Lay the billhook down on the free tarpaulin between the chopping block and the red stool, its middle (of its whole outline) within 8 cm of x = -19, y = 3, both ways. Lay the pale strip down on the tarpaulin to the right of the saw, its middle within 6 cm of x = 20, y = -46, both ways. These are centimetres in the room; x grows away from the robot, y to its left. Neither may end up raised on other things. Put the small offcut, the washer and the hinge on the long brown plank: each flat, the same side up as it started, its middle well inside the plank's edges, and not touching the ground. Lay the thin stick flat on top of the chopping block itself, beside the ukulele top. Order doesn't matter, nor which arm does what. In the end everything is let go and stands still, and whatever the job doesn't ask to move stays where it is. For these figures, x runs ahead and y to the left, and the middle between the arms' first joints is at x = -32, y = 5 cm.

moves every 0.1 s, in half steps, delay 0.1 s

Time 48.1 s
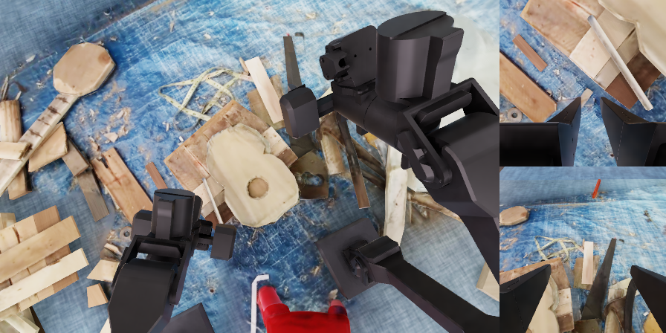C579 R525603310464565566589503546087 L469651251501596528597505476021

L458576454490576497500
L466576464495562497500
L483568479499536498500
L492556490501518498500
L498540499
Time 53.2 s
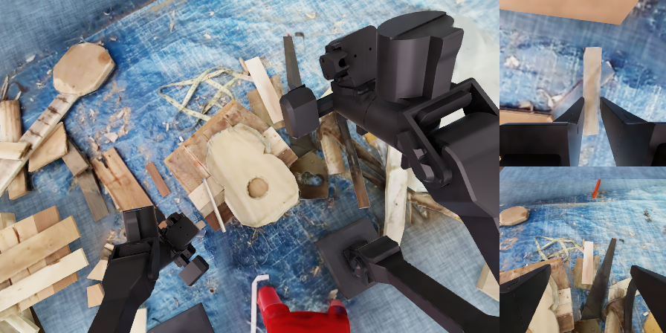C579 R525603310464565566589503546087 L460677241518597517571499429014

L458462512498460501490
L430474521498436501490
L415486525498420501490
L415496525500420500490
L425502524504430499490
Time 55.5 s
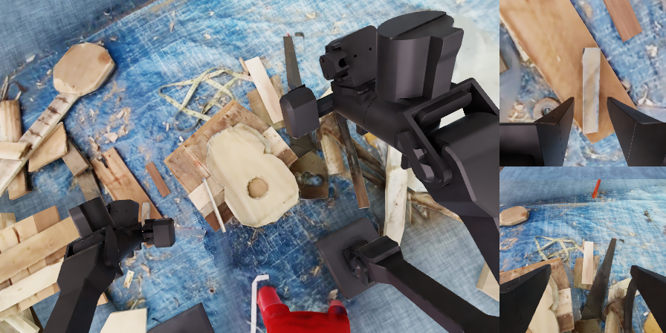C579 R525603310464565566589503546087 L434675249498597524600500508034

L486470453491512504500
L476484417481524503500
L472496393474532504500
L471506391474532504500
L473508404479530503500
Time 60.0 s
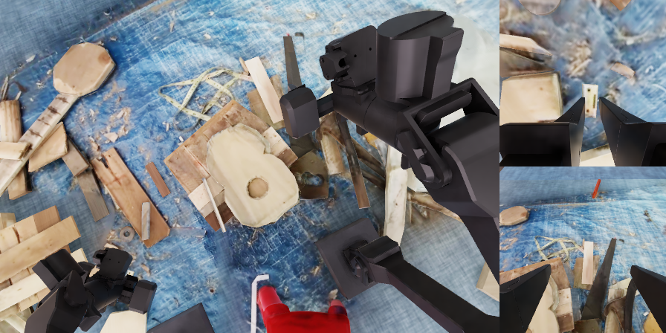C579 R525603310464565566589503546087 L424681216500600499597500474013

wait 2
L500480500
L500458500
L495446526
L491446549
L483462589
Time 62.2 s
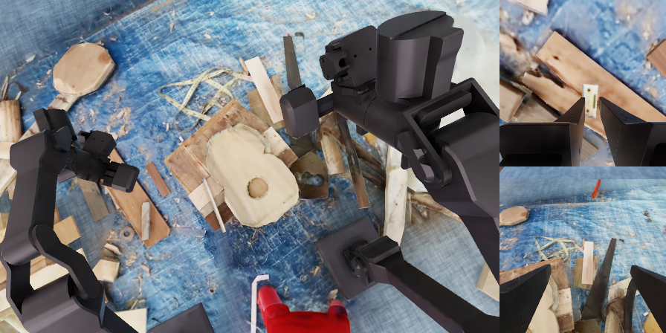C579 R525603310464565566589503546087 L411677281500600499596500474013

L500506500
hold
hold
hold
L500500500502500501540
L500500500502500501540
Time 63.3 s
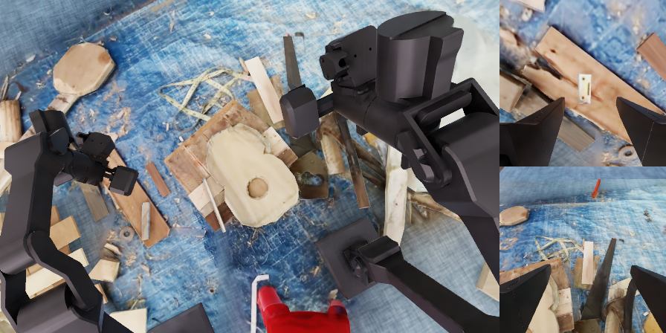C579 R525603310464565566589503546087 L412673277500600499595500470057

L526498385500538500500
L529508381500540500500
L527512389500536500500
L520510416501528502500
L516508438500522500500
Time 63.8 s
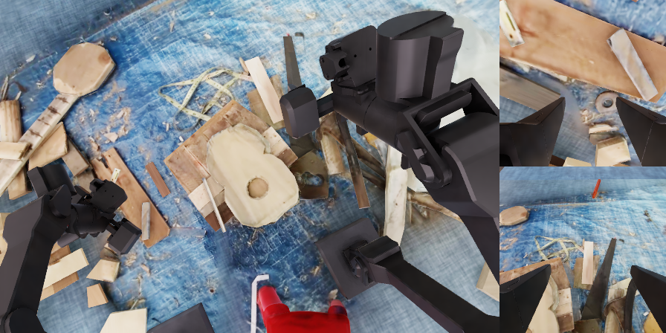C579 R525603310464565566589503546087 L419673251500600499583499444056

L509508459500514500500
L508510469500510500500
L504512485502506501500
L502514494
L501510498
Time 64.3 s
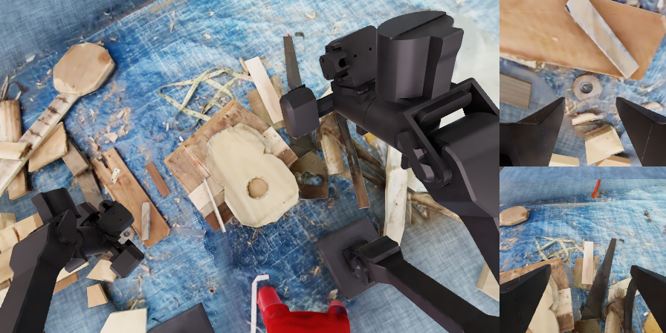C579 R525603310464565566589503546087 L421675242500600499577499436056

hold
hold
hold
L499504502
L501506502
L501508504
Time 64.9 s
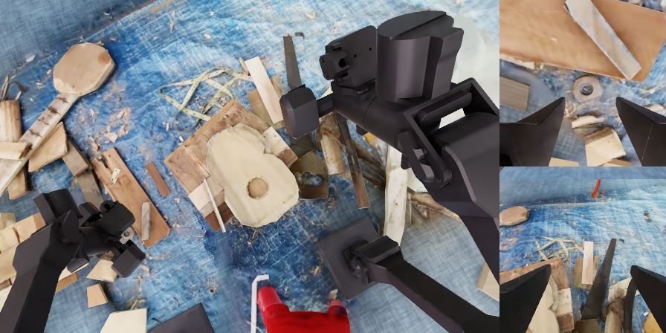C579 R525603310464565566589503546087 L421676242500600500577500436056

L499508504
L499508504
L499508502
L499510502
L500510500
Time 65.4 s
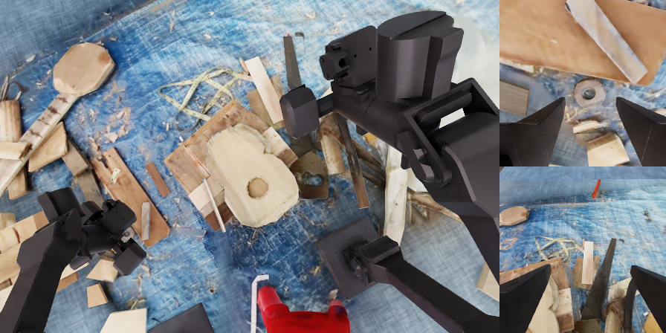C579 R525603310464565566589503546087 L421678243500600500576500435056

L500510500
L500508500
L499506502
L500508500
L500510500
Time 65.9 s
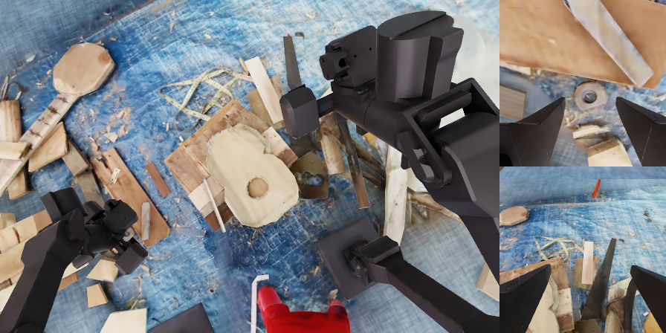C579 R525603310464565566589503546087 L421680243500600500576500435056

L500510500
L500508500
L500508500
L500508500
L500500500
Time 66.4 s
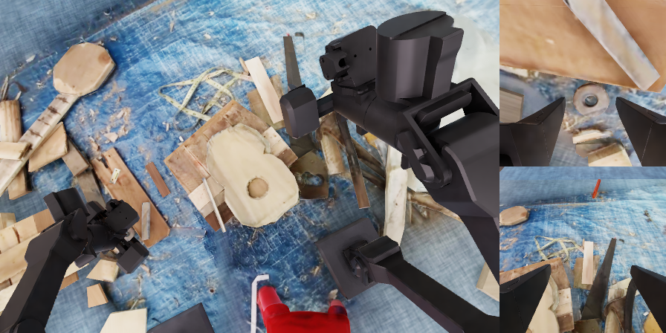C579 R525603310464565566589503546087 L421681243500600500576500435055

L500500500
L500500500
L501498498
L501498498
hold
hold
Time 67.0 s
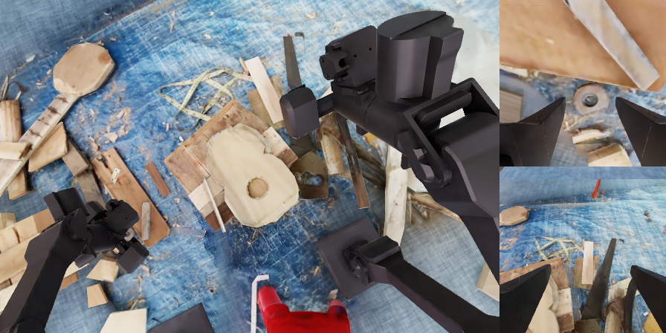C579 R525603310464565566589503546087 L421681243500600500576500435055

hold
L500500500500500500472
L500500500502500501472
L500502500500500500485
L500502500500500500494
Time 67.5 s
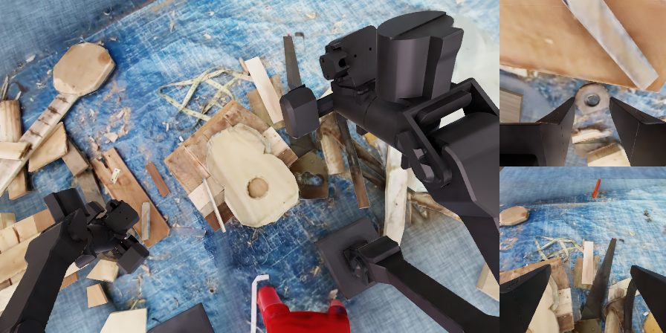C579 R525603310464565566589503546087 L421681243500600500576500435034

L500500500500500500494
L500500500500500500494
L500500500500500500504
L499482502
L501462502
L500454531
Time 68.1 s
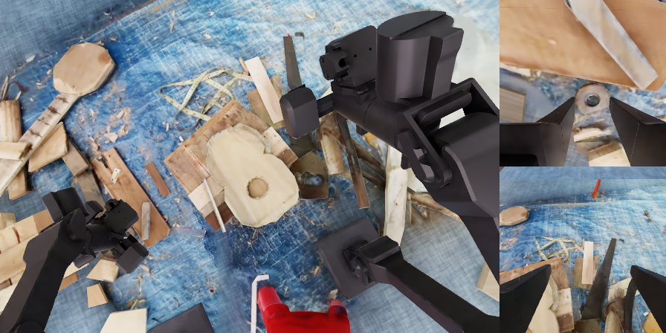C579 R525603310464565566589503546087 L421679244500600500576500435034

L500458556
L500472585
L501486598
L500500585
L501508566
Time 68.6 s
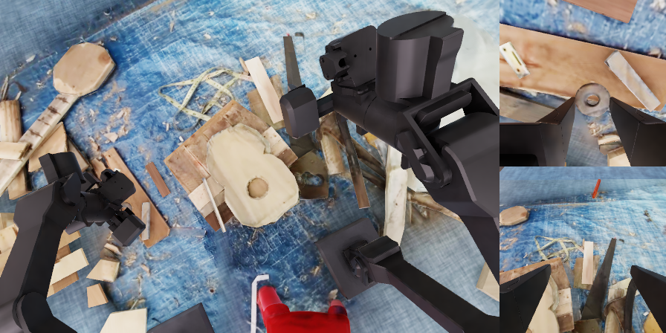C579 R525603310464565566589503546087 L421673261500600500576500435034

L500516541
L500520525
L500520508
L499516504
L500512500
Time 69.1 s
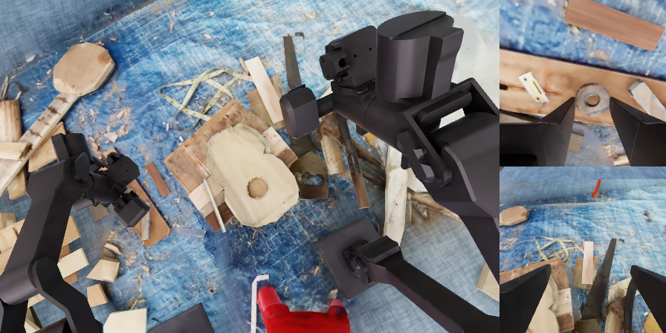C579 R525603310464565566589503546087 L421677269500600500576500435034

L500510500
L498506499
hold
hold
hold
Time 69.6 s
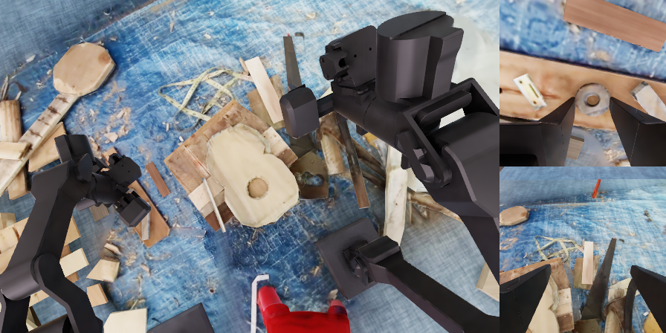C579 R525603310464565566589503546087 L421678269500600499576500435034

hold
R511516499492500498460 L500498500500502500523
R522532495483502495460 L500498500500502500523
R539560492468504489468 L500484500500500500515
R554578489458506487490 L500472500
R566596486448510484509 L491448485504500499500
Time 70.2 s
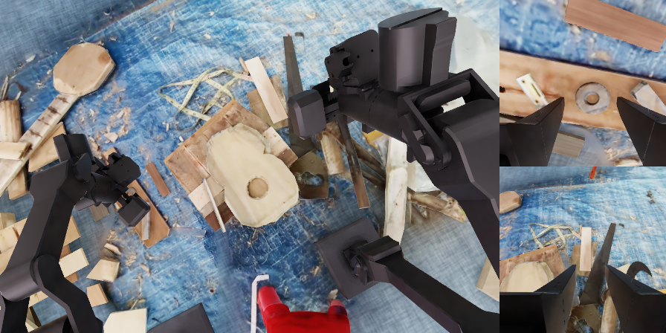C579 R531611309469577556590506543037 L421677269500600500576500435057

R572604486444514483500 L486436465505500495500
R574606484443516481500 L473436431508500492500
R574606484445516479500 L465444406511502488500
R572606486445516479500 L460452392514502487500
R572606486448516478500 L458454392516500488500
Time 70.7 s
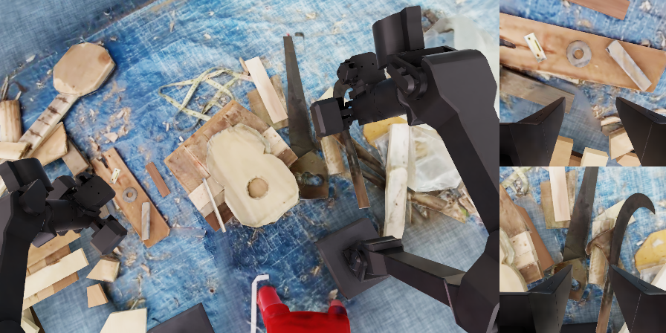C579 R549637305487598516596508527039 L415662254506600506576499436056

R561596487456514480500 L464458402513502489500
R550586490465510483500 L469462413511500490500
R531568494478506490500 L477472436508502492500
R519554497487504493500 L482478450508502494500
R508540500 L488484466505502495500
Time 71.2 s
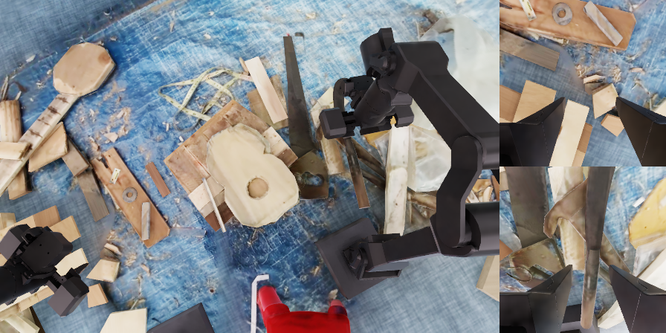C579 R562658302502599485599501517039 L407653233515597517576499436056

R504532501 L490488475
R500522500 L495494488
R500516500 L497498495
R499508502
hold
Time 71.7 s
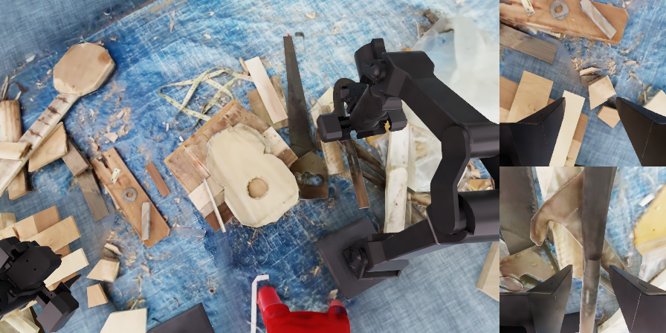C579 R562664302503599484599500516039 L406651229517597519576499435056

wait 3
R500502500
R500506500
R502508501
R502510501501498498500
R502508499
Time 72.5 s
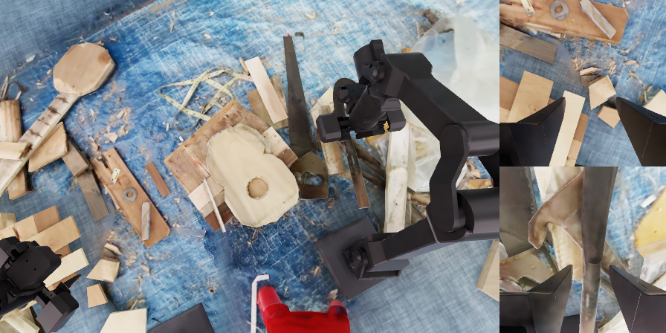C579 R562666302503599484599500516039 L406651229517597519576499435056

R502508499
R500510500501500498500
R502510501
R502510501
R500508500
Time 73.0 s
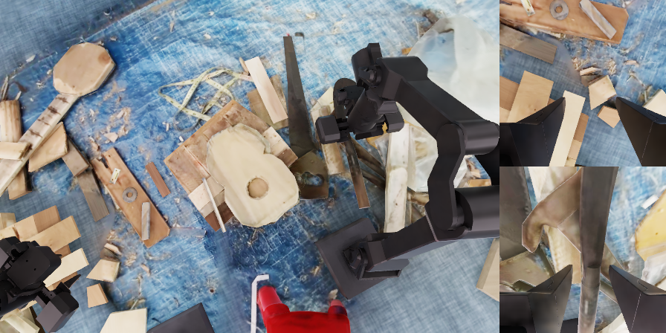C579 R563668302504599484599498517039 L406651229517597519576499435056

R501508498
R500508500
R500510500
R501512498
R501508498
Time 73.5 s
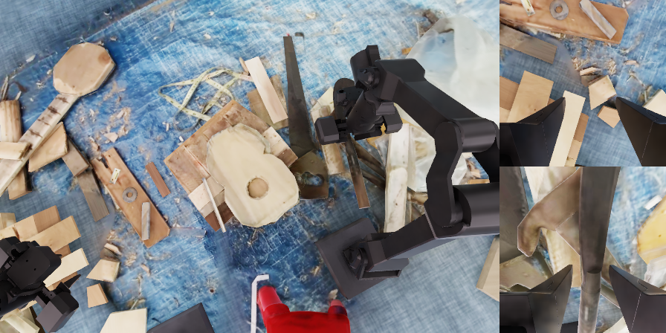C579 R563670302504599484599498517039 L406651229517597519576499435056

R500508500
R500508500
R500508500
R501504498
hold
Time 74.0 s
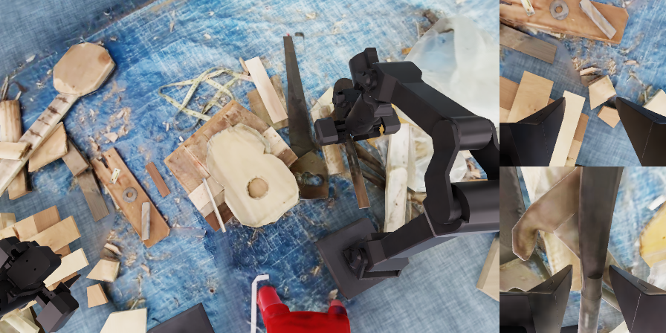C579 R563671302504599484599498517039 L406651229517597519576499435056

hold
hold
R501502498501500498461
R500500500501500498461
R498500499500500500475
R498500501500500500480
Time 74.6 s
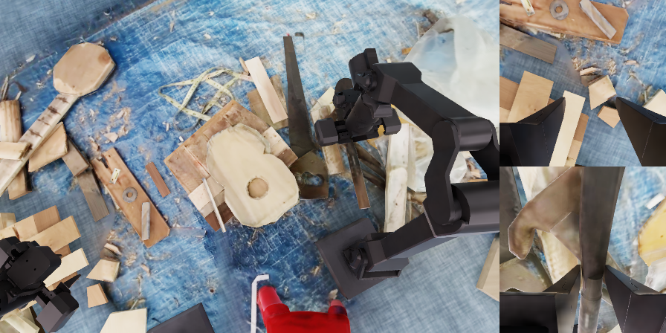C579 R563671302506599484599497517022 L406651229517597519576499435056

R500500500500500500480
R500500500500500500480
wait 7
R496480499500498500490
R492458500
R476426498504490499490
R462404494508484500490
R448394493511478499490
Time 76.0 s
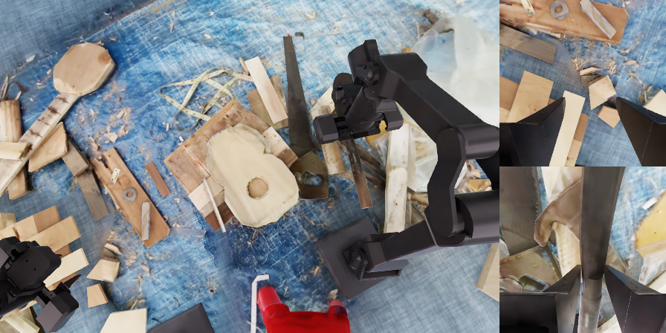C579 R559662302505599486598498521022 L406651229517597519576499435056

R443394489509478498490
R431404480507472498490
R423414471509466498490
R409440462507458496490
R401458453507456496490
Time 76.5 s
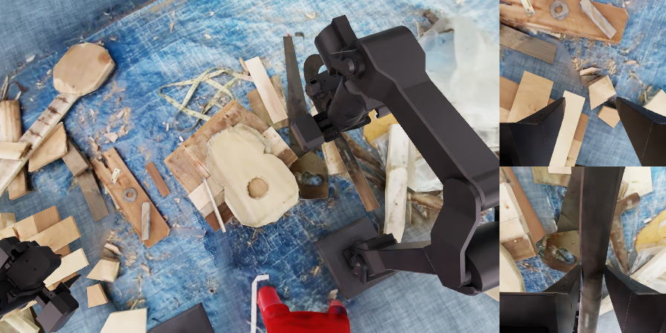C579 R542639297509599494589495545022 L406651229517597519576499435056

R397480442505454495490
R398490438505454497490
R405496430503452497490
R411496423505452497490
R419496415507452498490
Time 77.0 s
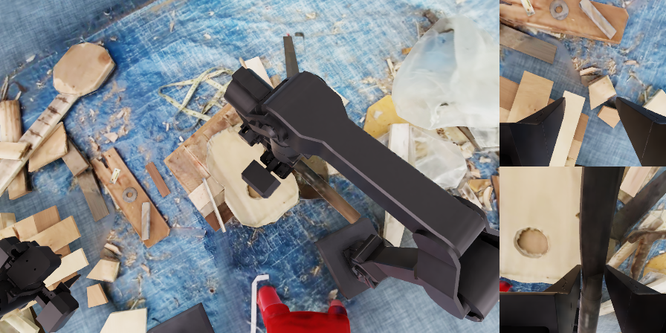C579 R517636281512599502563490577022 L406651229517597519576499435056

R424496410506452500490
R435496400506452500490
R440496397506452500490
R454496393508452500490
R461496388506452500490
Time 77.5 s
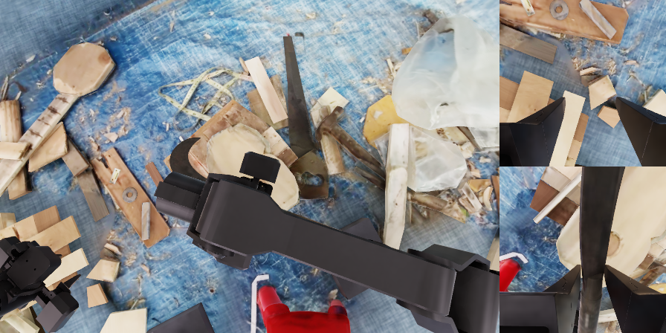C579 R501636256511599512526486596022 L406651229517597519576499435056

R472498385506452500490
R479500385506452500490
R484528396506458500490
R485556407506462500490
R492590438504476499490
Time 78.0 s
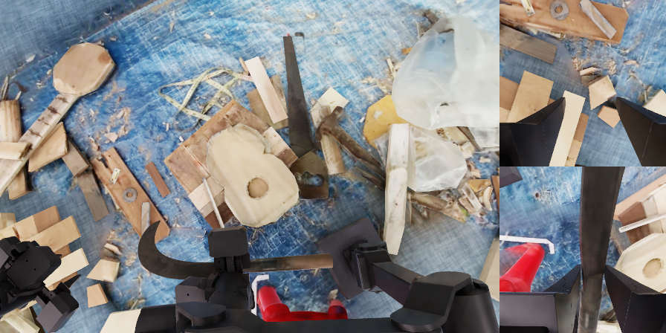C579 R495639228505598520486481597022 L406651229517597519576499435056

R493606463504484501490
R497614489
R495612497
R498592501
R499572502
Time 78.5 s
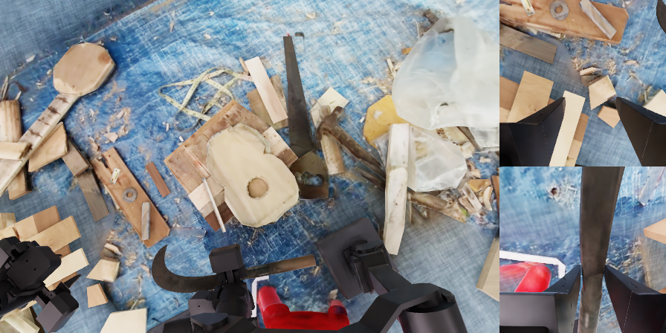C579 R494666221503598522477480595022 L406651229517597519576499435056

R498548501
R498538501
R497524503
R498518501
R498510501
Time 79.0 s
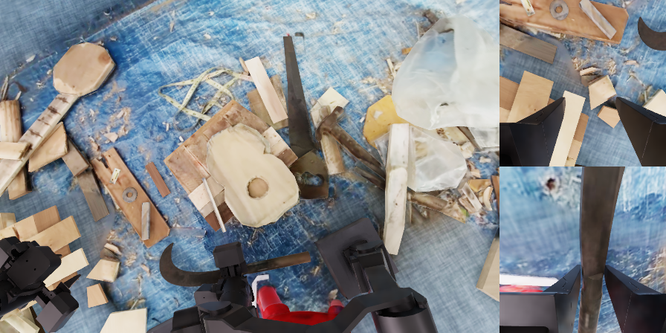C579 R494677221503598522477480595022 L406651229517597519576499435056

R499508502
hold
hold
R498498501
R498498501
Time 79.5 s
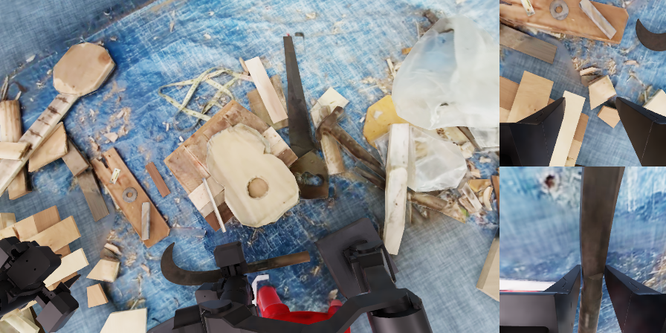C579 R494679222503598522477479595022 L406651229517597519576499435056

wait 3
R500498500500500500540
R498498499500500500540
R499482502500500500536
R504470501498500499514
R502434501
R502406499
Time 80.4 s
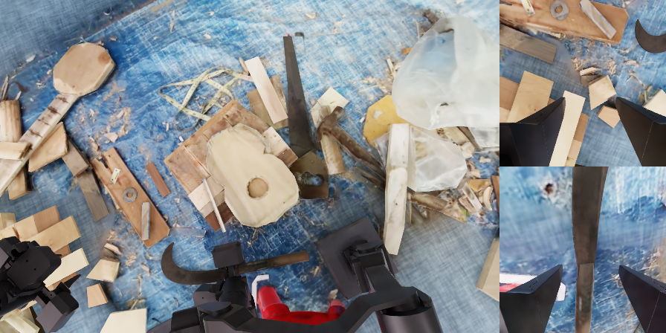C579 R494674222502598522477479595061 L406651229517597519576499435056

R503382511500504500500
R507374522502506501500
R510390556503518505500
R513412584502526509500
R513450615503534513500
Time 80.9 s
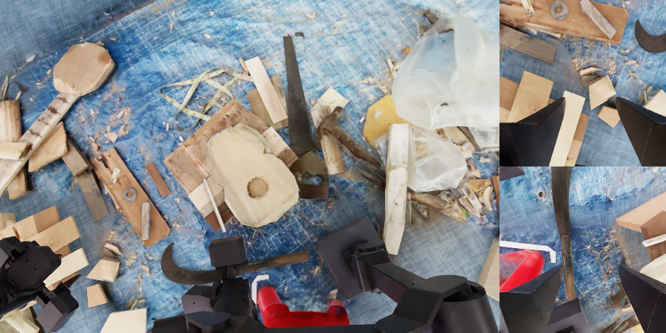C579 R495646229502597523486478597061 L406651229517597519576499435056

R515476626505538514500
R517494633503540513500
R514498634502540515500
R514500634502540517500
R514502634502540517500
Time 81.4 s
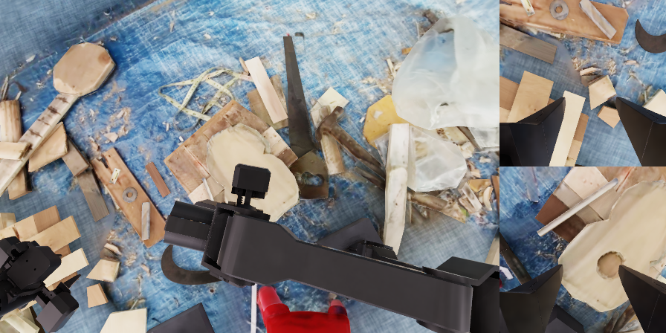C579 R498641261497597525521476595061 L406651229517597519576499435056

R515502632502540517500
R515500632502540517500
R515500632502538517500
R514500634500538516500
R514500634499538518500
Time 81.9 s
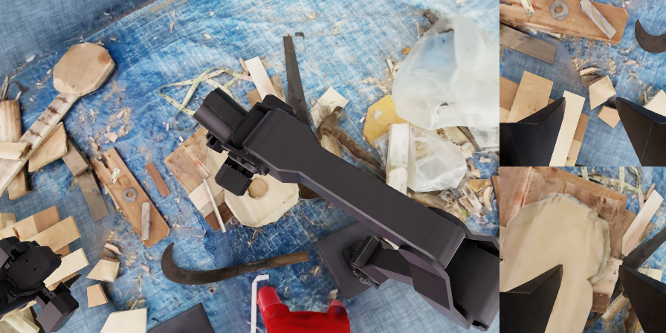C579 R501641295492595529556480580061 L406651229517597519576499435056

R514500634499536518500
R515500632499536518500
R514500634499536518500
R515508632497536518500
R514514630497534518500
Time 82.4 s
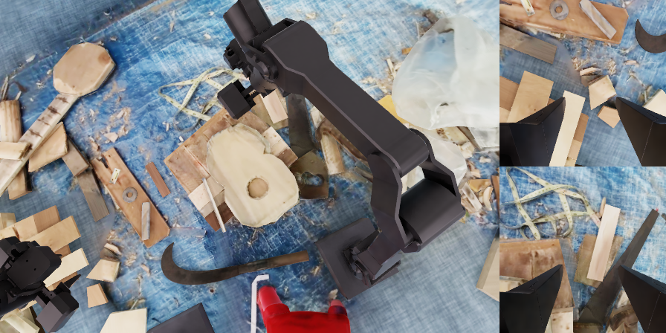C579 R504641329487594532581491558061 L406651229517597519576499435056

R512548611496528515500
R508578595495524511500
R504604557493514504500
R501612529493506502500
R499594510494502500500
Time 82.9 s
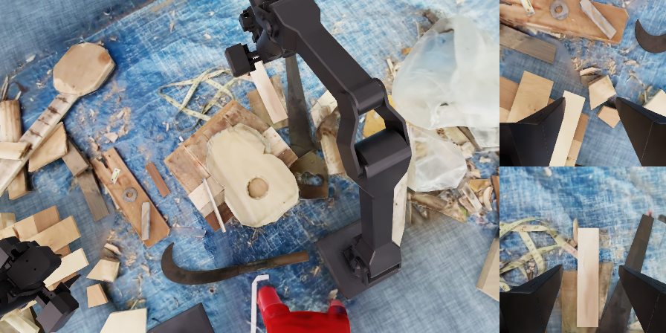C579 R507658351486594531592501540061 L406651229517597519576499435056

R499572504
R500546500496500499500
R500536500
R498528499
R501522498
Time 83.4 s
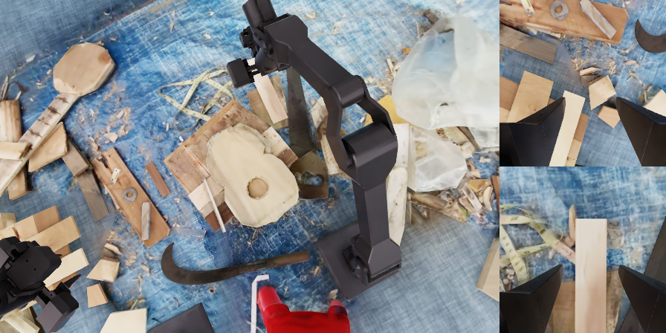C579 R507672352486595528592501540061 L406651229517597519576499435056

R501512498
R501506498
hold
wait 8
R499502498
R503504495498500499500
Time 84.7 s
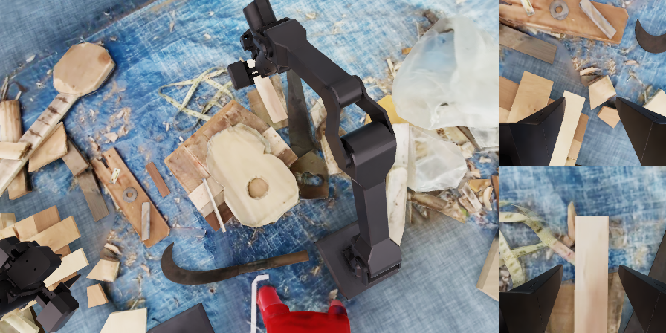C579 R507674352486595528592502540061 L406651229517597519576499435056

R504506493
R502502492496500501500
R504502493
R504502493496500501500
R504504493
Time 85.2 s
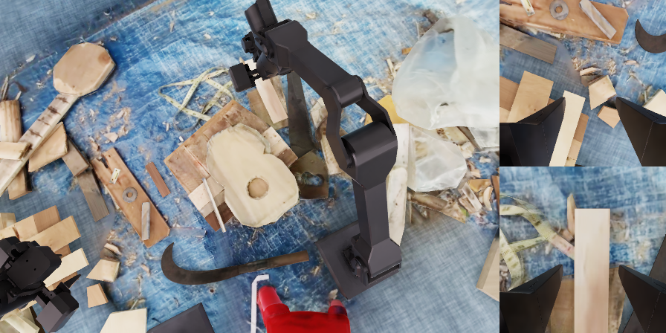C579 R508675350486596525592503539061 L406651229517597519576499435056

R502502492
R504504491498500499500
R504504493496500501500
R502502492
R503502495
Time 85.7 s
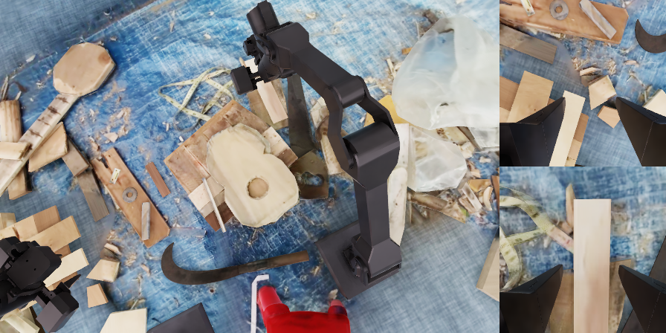C579 R509676348486596523592504539061 L406651229517597519576499435056

R503504495498500499500
R501504496
R501506496498500501500
R501508496
R501508496
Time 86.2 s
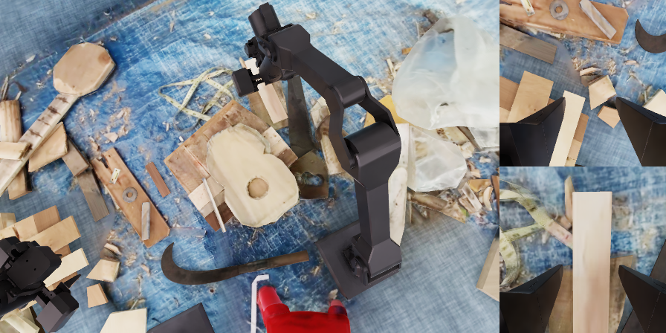C579 R509678347485597521592505539061 L406651229517597519576499435056

R503506497
R502506499
R500506500
R500508500
R500506500
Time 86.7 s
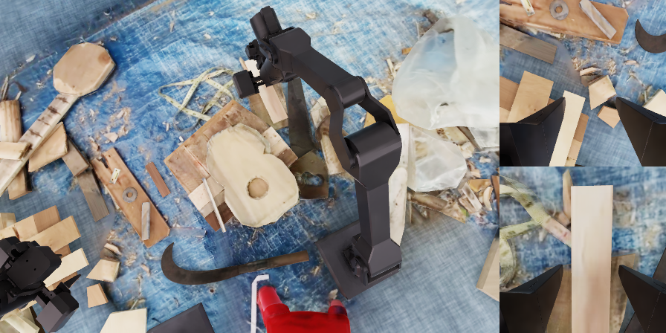C579 R510679346485597521592505539061 L406651229517597519576499435056

R500508500
R500508500
R500506500
R500500500
hold
